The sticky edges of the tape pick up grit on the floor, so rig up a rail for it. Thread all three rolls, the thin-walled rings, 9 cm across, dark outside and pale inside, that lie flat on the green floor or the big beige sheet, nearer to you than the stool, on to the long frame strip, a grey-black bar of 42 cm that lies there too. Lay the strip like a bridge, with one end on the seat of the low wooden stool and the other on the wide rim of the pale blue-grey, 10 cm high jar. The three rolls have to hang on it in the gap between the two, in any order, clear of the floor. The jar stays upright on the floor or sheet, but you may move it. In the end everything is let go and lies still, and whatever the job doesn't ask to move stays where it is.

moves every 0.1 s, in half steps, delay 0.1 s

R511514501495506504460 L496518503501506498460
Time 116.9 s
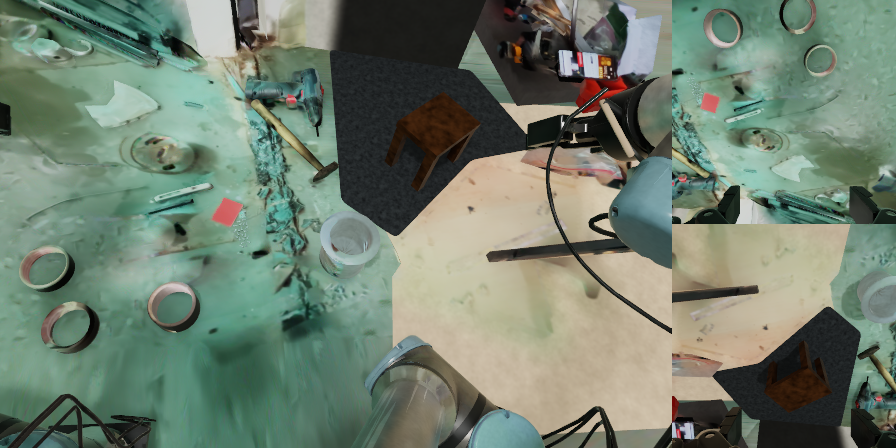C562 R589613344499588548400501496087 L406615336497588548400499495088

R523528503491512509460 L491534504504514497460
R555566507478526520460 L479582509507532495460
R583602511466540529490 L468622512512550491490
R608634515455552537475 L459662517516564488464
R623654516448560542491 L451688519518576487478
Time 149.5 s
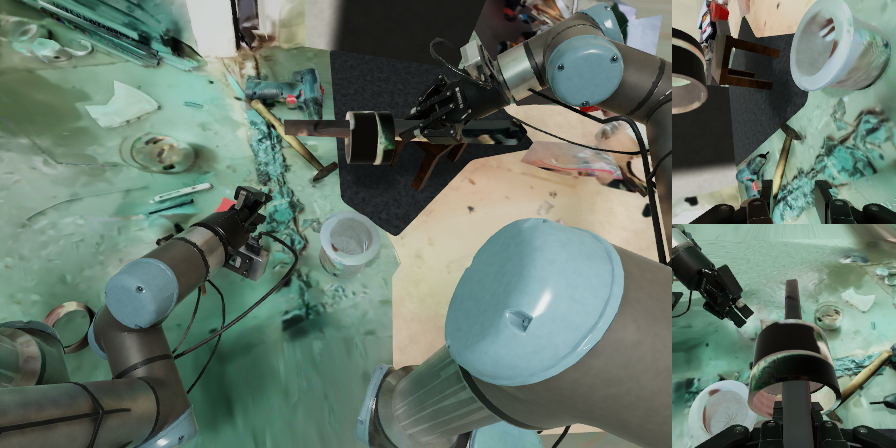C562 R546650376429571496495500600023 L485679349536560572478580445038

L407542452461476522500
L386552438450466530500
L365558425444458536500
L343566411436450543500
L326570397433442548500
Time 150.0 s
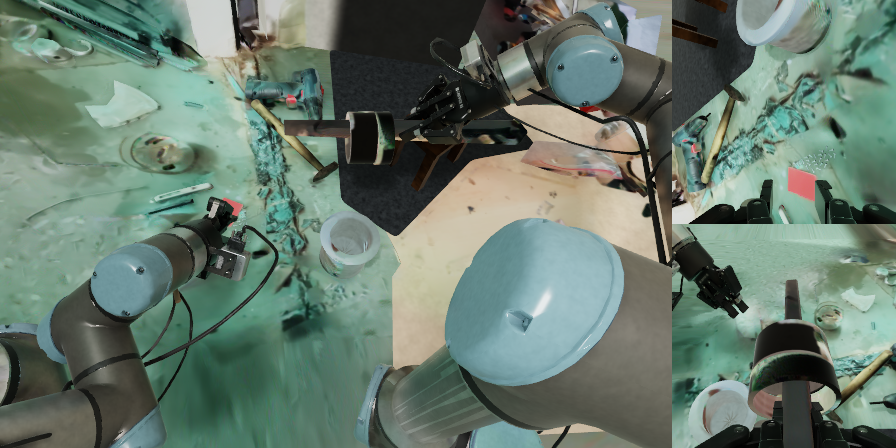C562 R546650376429571496495500600023 L471686341517578560478562425038

L316570390433438553500
L313570383436434556500
L312568381439434558500
L314566377443434563500
L315564375447434565500
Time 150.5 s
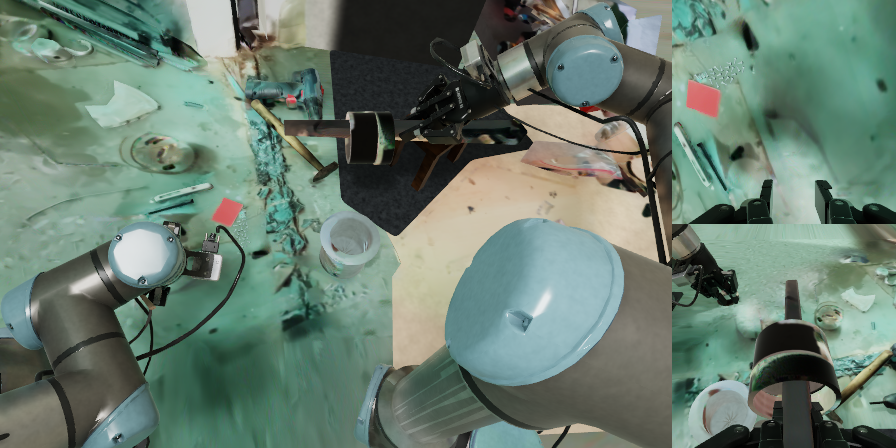C562 R546650376429571496495500600023 L441699324474593525496525403038

L319562373452436567500
L320560371456436569500
L328558373459440569500
L333556376461442568500
L361546396467454557500
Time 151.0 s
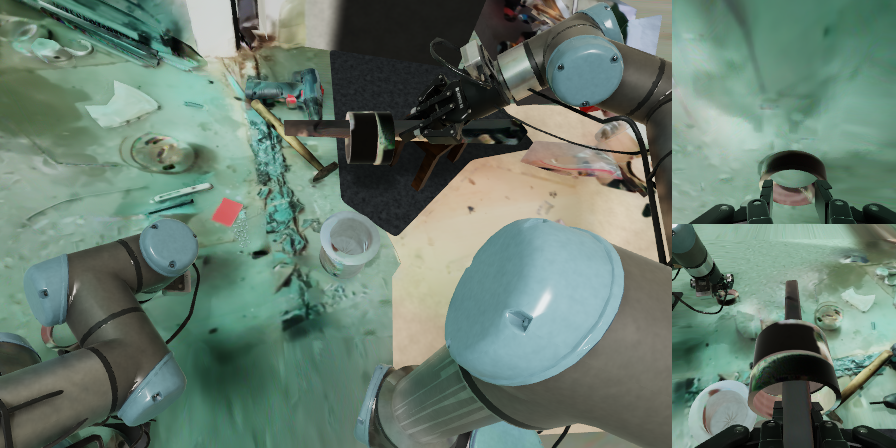C562 R546650376429571496495500600023 L414709305441580489523504403038

L387536414474462548500
L427522442483476532500
L454512464490486519500
L475506480494492511500
L488502489497496505500
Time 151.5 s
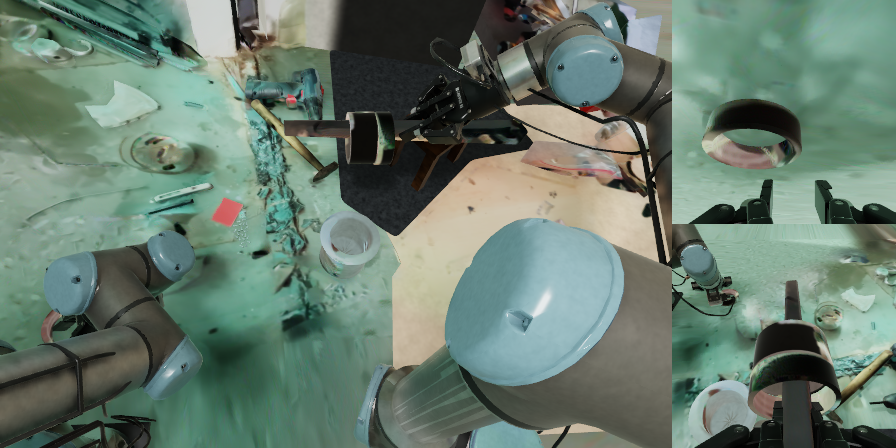C562 R546650376429571496495500600023 L401713295430566472537500407038

L494500494
L497500496
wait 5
L500508500
L500514500
L500538500
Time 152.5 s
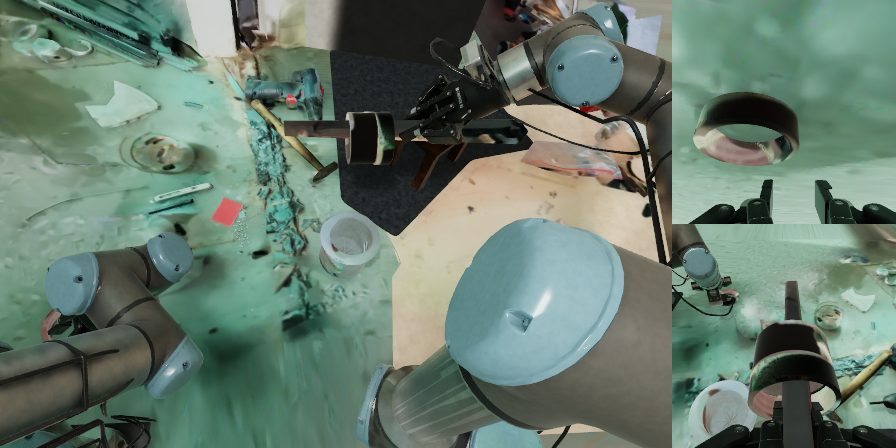C562 R546650376429571496495500600023 L400713294429564470539500408038

L499556497
L499564497
L501564498
L500552500
L500540500
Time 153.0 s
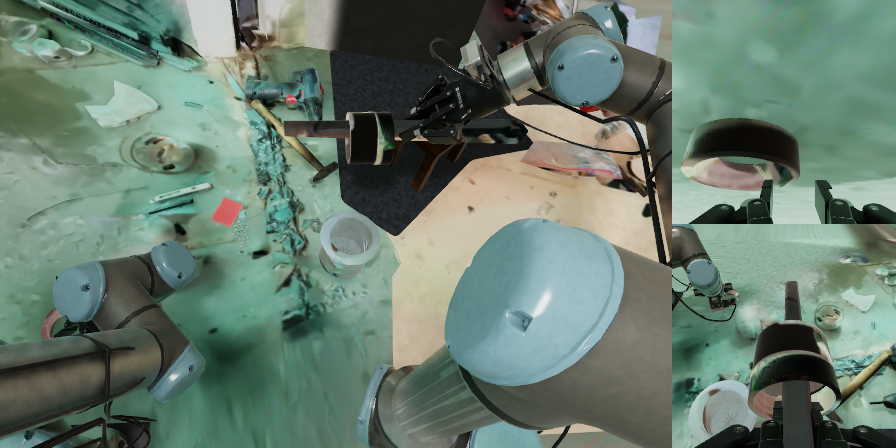C562 R546650376429571496495500600023 L400722294429564470539500408038

L500526500
L500516500
L500510500500500500462
L502506501500500500462
L502504501500500500462
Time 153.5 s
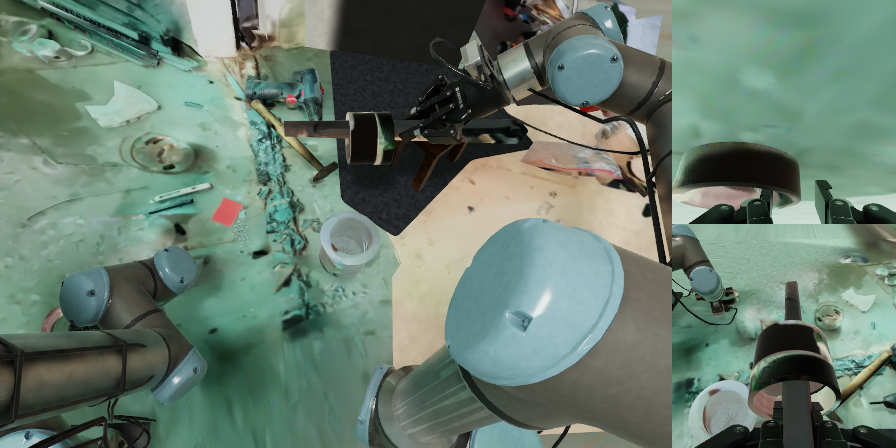C562 R546650376429571496495500600023 L400725294429564470539500408038

hold
L500500500500500500475
L500500500500500500486
L500498500500500500486
L500488500500500500486
L500478500
L506446506500500496490
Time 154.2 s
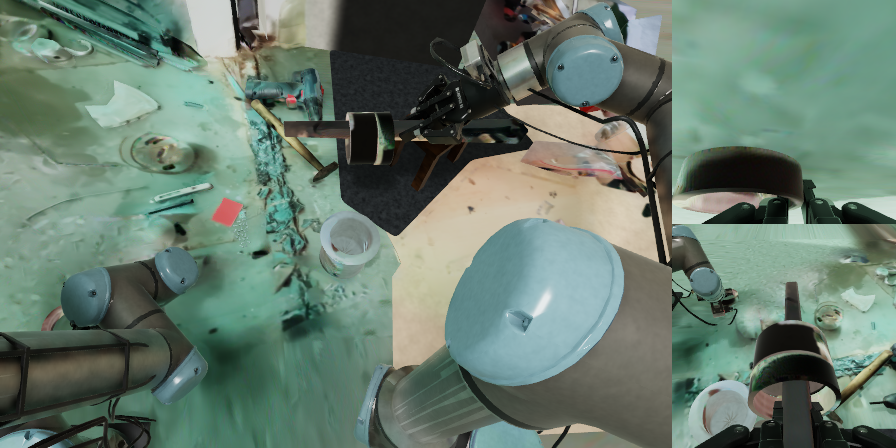C562 R546650376429571496495500600023 L400725294429564470539500408014

L511418513503502490490
L539404541512510470490
L565402569520516450490
L592406595531526430490
L611410614537532415490
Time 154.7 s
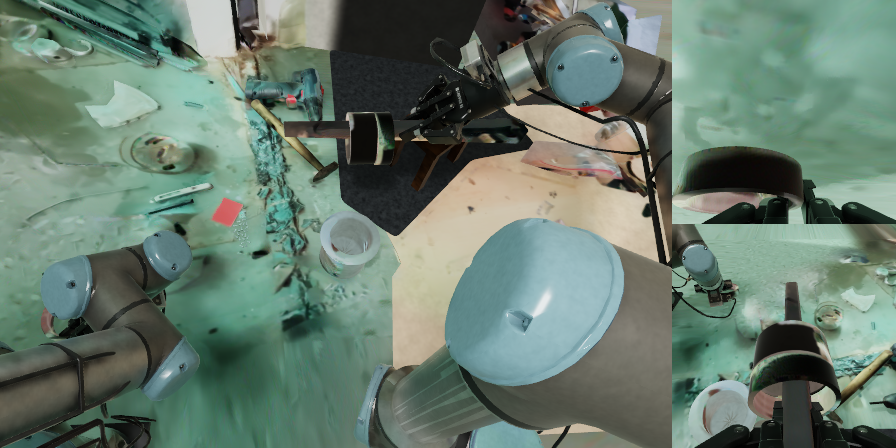C562 R546650376429571496495500600023 L405713299438575477535500406014

L622412627544538410490
L629414635549542408490
L632412639556546412490
L632412639563550416490
L630412638570552422490
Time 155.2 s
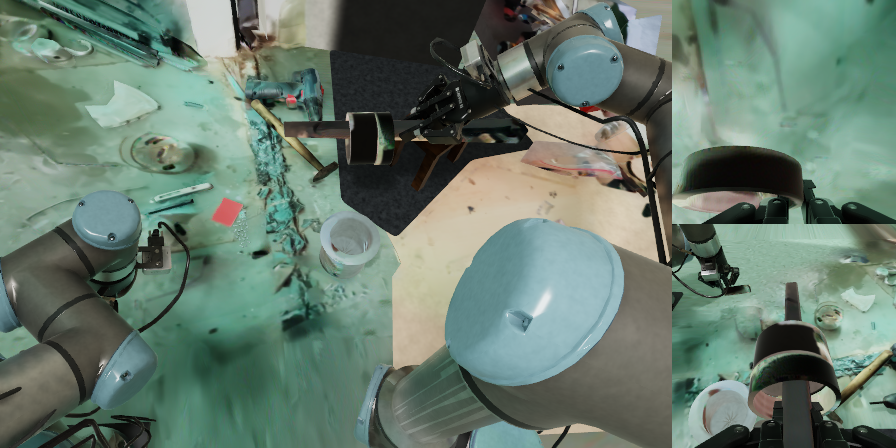C562 R546650376429571496495500600023 L423703317473596503519508402014

L627412635575554429490
L626410634580554436490
L624410633586554442490
L623412630591552449490
L620412628595550454490
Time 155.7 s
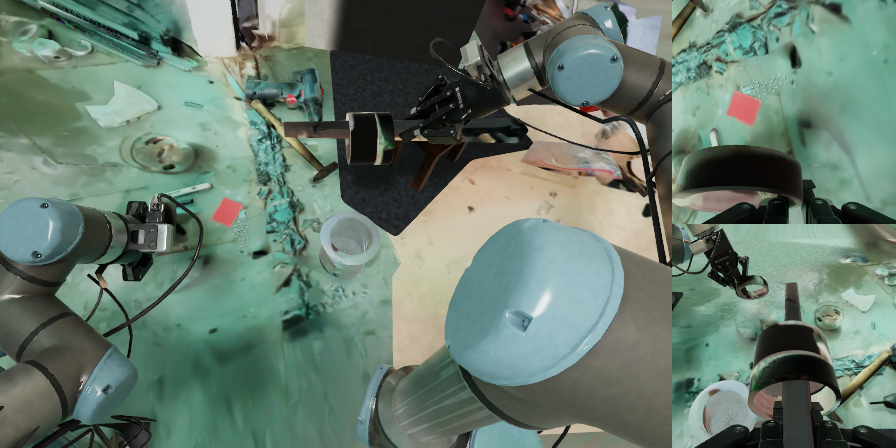C562 R546650376429571496495500600023 L445690340520587545500546411013

L616414622596546461490
L591430597580536470490
L596426600588534472490
L601424604596534474490
L607420610604532476490
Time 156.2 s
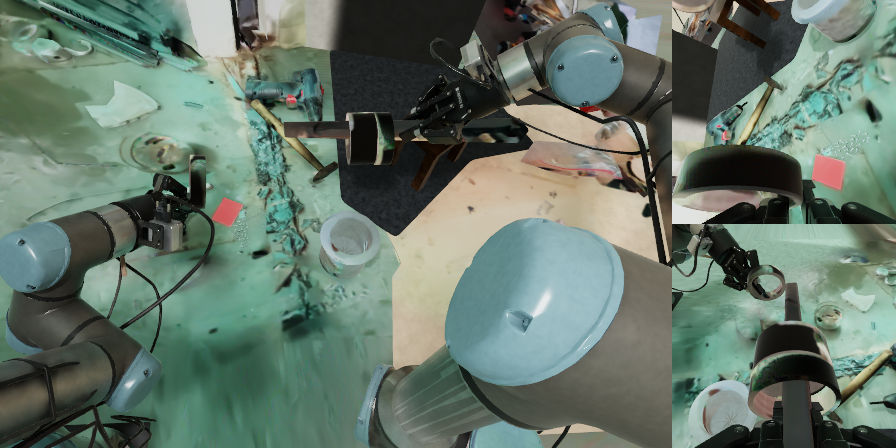C562 R546650376429571496495500600023 L458680354542561567495575435013

L611418614610530477490
L613418615616528478490
L595432597601522482490
L576448578585518486490
L545468547557510492490
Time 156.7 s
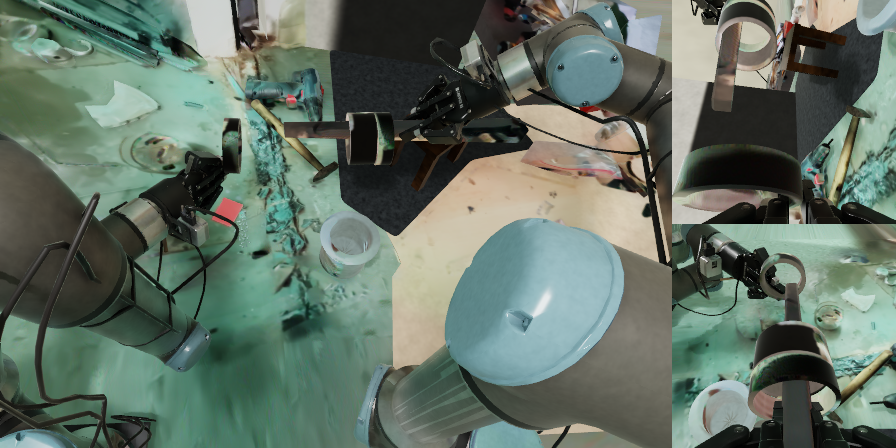C562 R546650376429571496495500600023 L476668372559512580500599485013

L526482528534506496490
L513490514517502498490
L505494507508500498490
L502496505
L501498503
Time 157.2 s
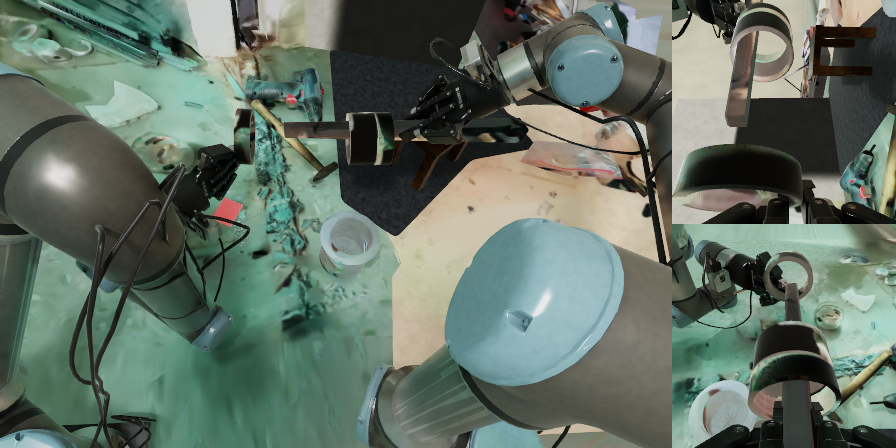C562 R546650376429571496495500600023 L479666375561500580502600499013

hold
hold
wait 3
L506500501
L513500500
L531502501
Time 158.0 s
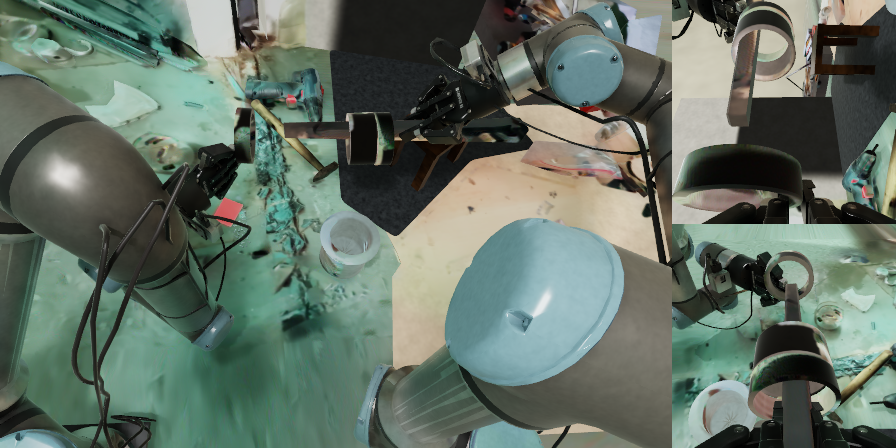C562 R546650376429571496495500600023 L479666375560499580502600500013

L549502502
L569502503501500498490
L584504504
L602502505
L613500506
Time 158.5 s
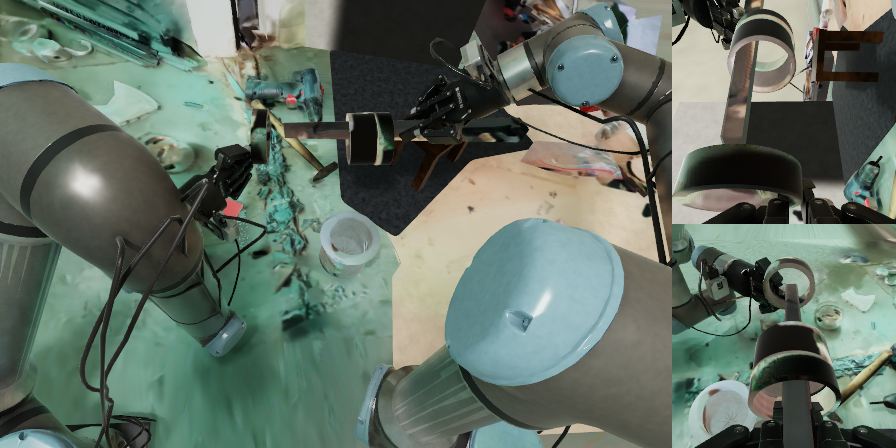C562 R546650376429571496495500600023 L488666376560499580503600500013

L622498505
L629496506
L627496505
L622498505
L606500505
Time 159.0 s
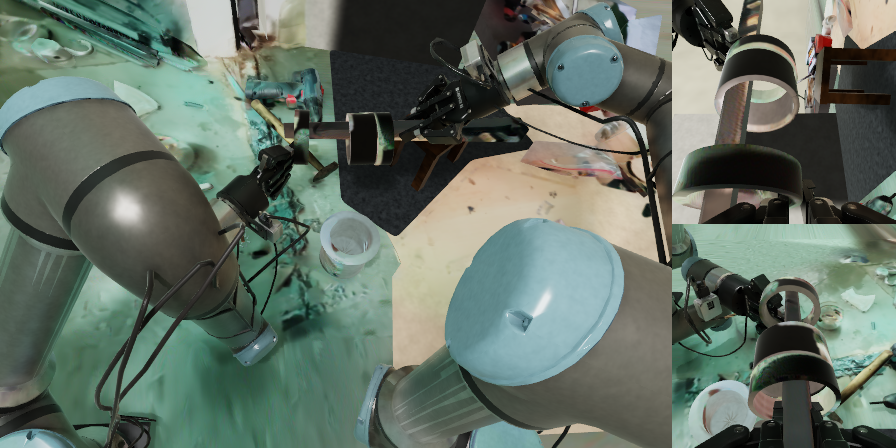C562 R546650376429571496495500600023 L507665377560498580503600500013

L591504504
L567504502
L548506503
L529504502
L518504501
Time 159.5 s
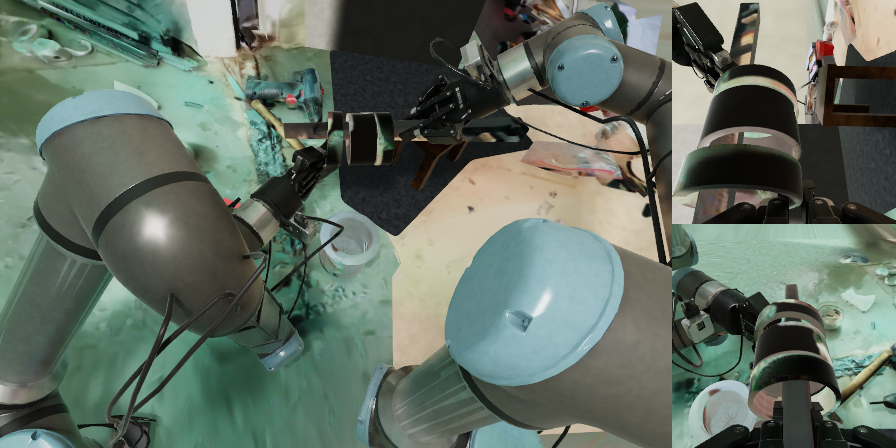C562 R546650376429571496495500600023 L518666377560498580503600500013

L509504500500500500514
L504504500500500500511
L502504501500500500511
L502502501501500498511
L500502500501500498506
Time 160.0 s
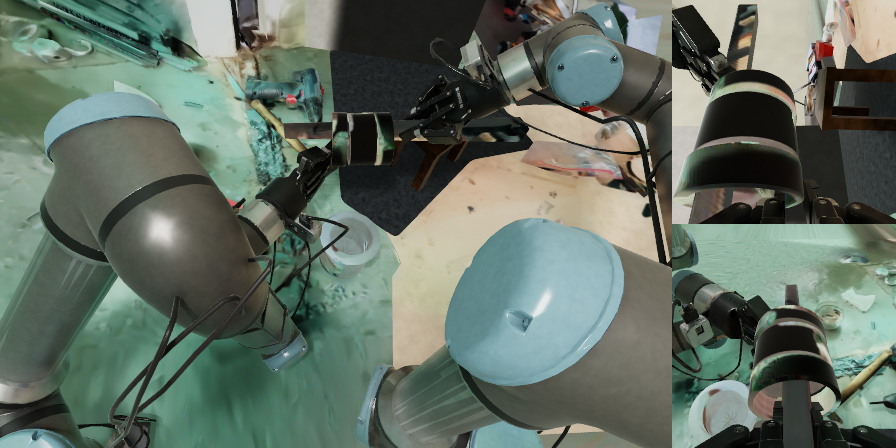C562 R546650376429571496495500600023 L519666377560498580503600500025

hold
hold
hold
hold
hold
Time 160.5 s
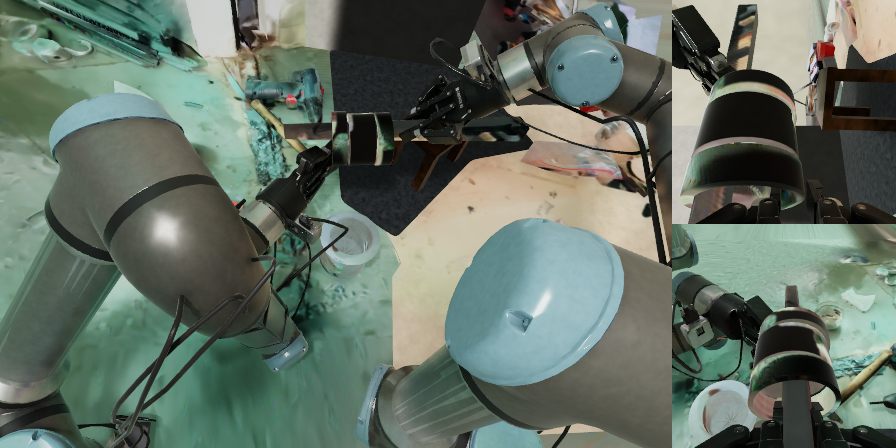C562 R546650376429571496495500600023 L519666377560498580504600500024

hold
L493498492
L487498482
L468498458
L453496436
R500502500500506500490 L438496426498504504500
R499502497500510500490 L427498420494508506500
R497506496503524499490 L421500435485518515500
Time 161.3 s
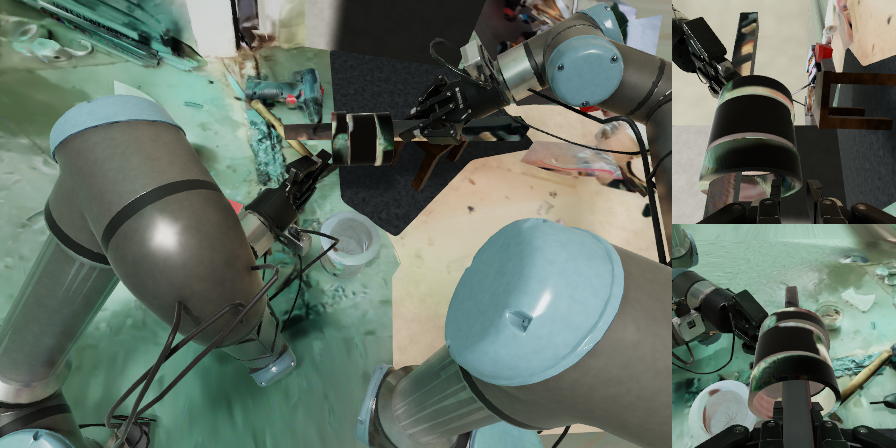C562 R546650376429571497496501600023 L513667370561499579503600500024

R498508495504536500490 L420502450480526521500
R497510494506550501490 L419506472470536530500
R498512492507560504490 L420510489463544535500
R496514491507568504490 L421512498461548538500
R496514491507572504490 L421512503459550539500
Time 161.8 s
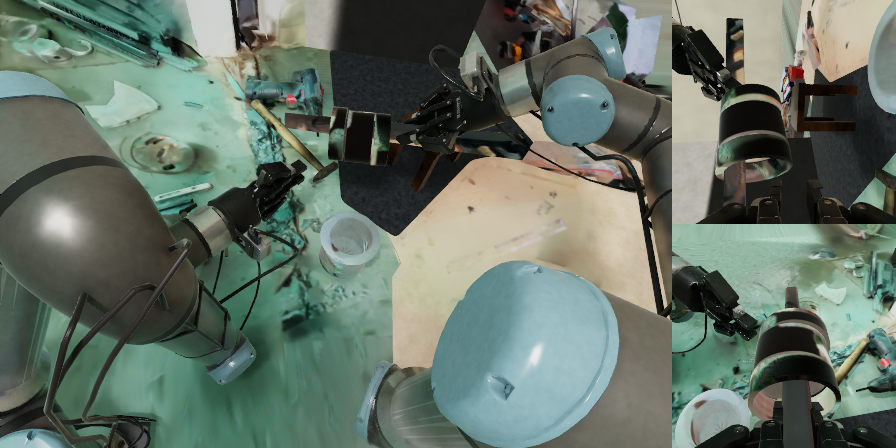C562 R546652375431570515519498598023 L502668365572518567487598487024

R497516489507574504490 L433508502465542531500
R497516489509574505490 L444504502472534523500
R495514488509574505490 L462500500481522515500
R495514488508574507490 L476498498489514508500
R496514486508574507490 L487496500494508503500
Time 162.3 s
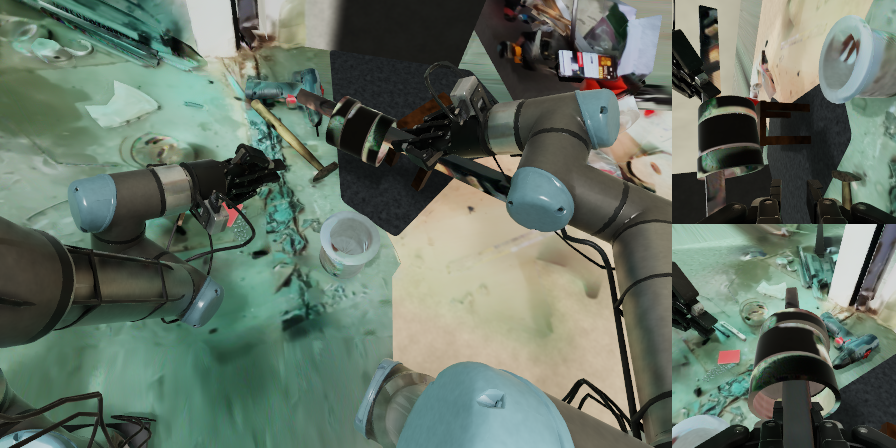C562 R545655374441568543555495584023 L494669365579538548470592476024

R496514486509574505490 L494496499
R496514486509574505490 L496496500
R499514486509576505490
R499514486509576505490
R499512486509576505490
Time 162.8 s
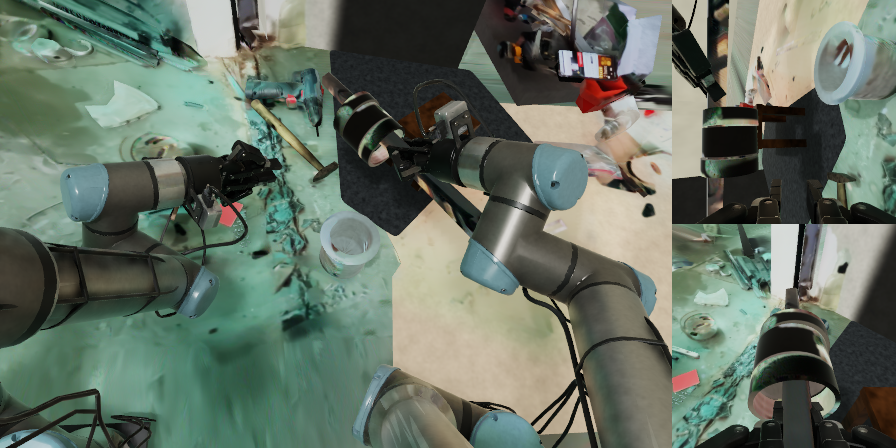C562 R545658372461566564582494556023 L493669365580539546469592475024

R499512486509576505490
R499512486509576505490
R500512487511576506490
R501512485511576506490
R500512484511574506490
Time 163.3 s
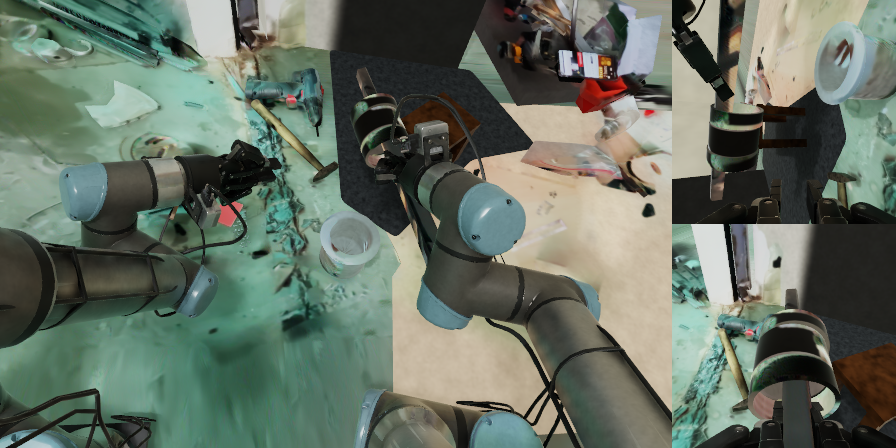C562 R545660370488563577598494520023 L493669365580539546469592475024

R500512484511574506490
R500512484509574505490
R500510484510574503490
R500510484510576503490
R498512483510576503490
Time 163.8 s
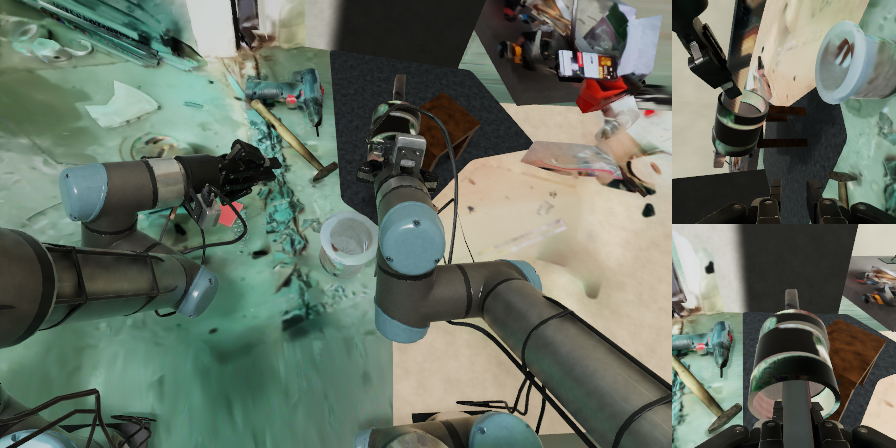C562 R545663368517560578598497481023 L493668365580539547469592476024

R498512483510574503490
R498512483510572503490
R497508485508560502490
R497506489506548501490
R498502492504532500490
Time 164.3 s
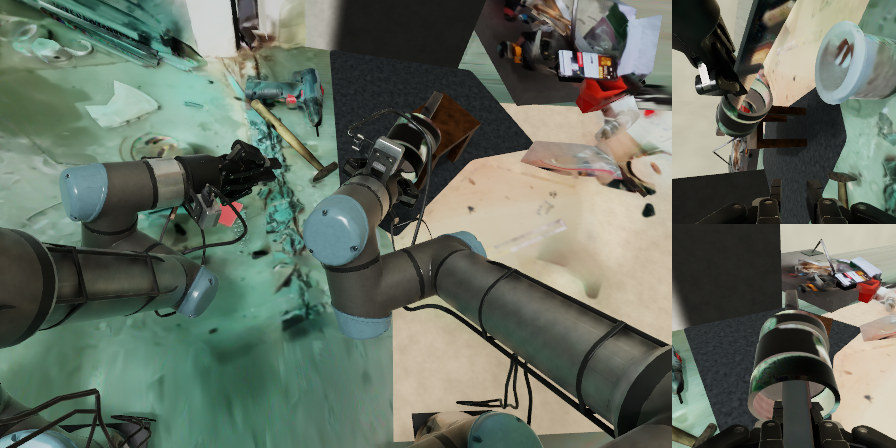C562 R545665365542558570586500449023 L493669365580539546469592475024

R497502496503518499490
R499500497503510499490
hold
hold
hold
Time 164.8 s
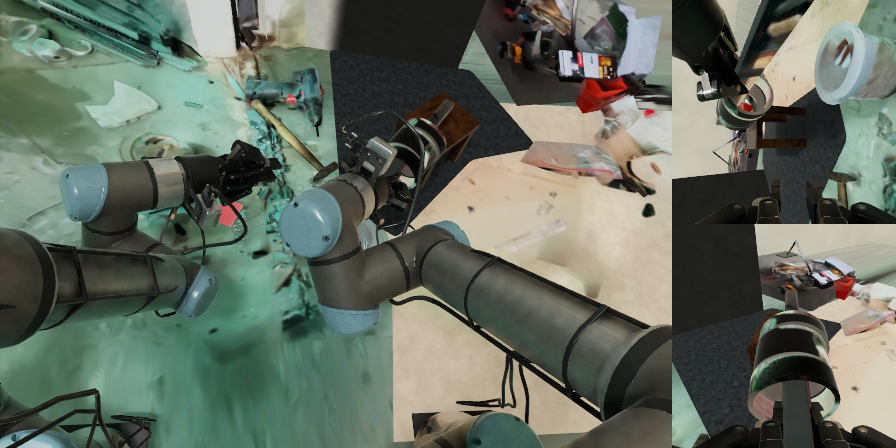C562 R544665364549557566580500440023 L493669365580539546469592475024

hold
hold
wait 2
R501508503
R501518503501500498490
R502540505505500496490
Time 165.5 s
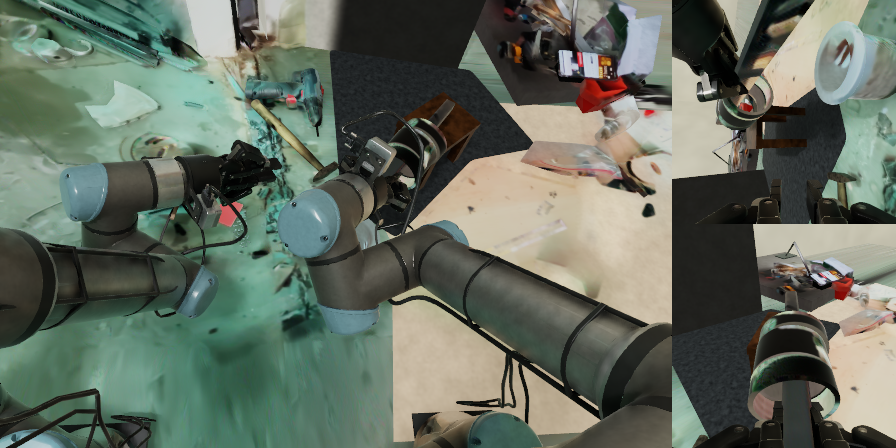C562 R544665365549556566580501440023 L493669365580539546469592475024

R503562506507500495490
R505578507508498493490
R505586507508498493490
R504580505508498493490
R505572503506500494490
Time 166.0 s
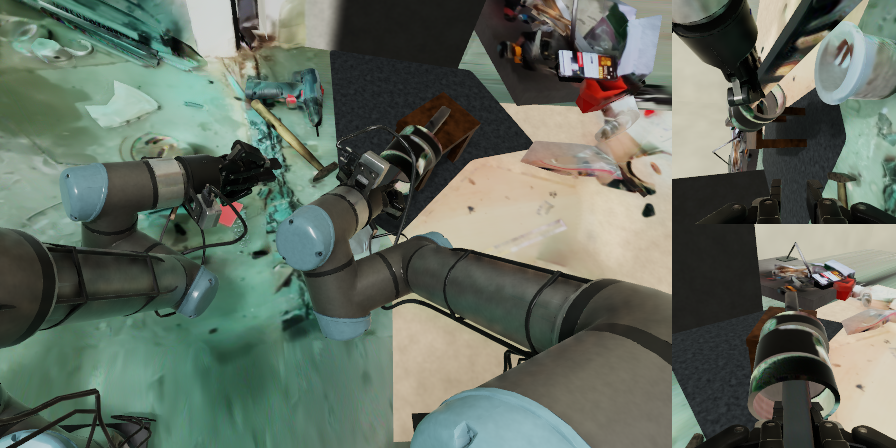C562 R545675366551552569580500440023 L493669365580539546469592475024

R504560502
R503550499
R501538498
R501528498
R501518498
